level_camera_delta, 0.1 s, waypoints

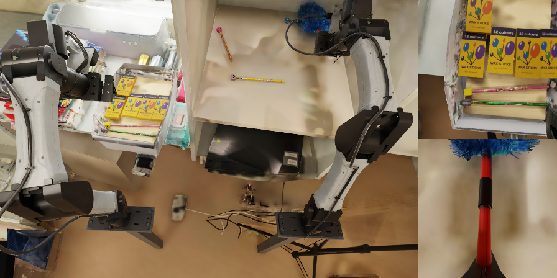R 385 535 658, 6 74 67, 100 0 -9, 0. L -305 518 444, 4 87 50, 100 -1 -5, 98. Camera 825, 1 87 50, 100 -2 0

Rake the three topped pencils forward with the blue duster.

R497521483490500501500 L500500500
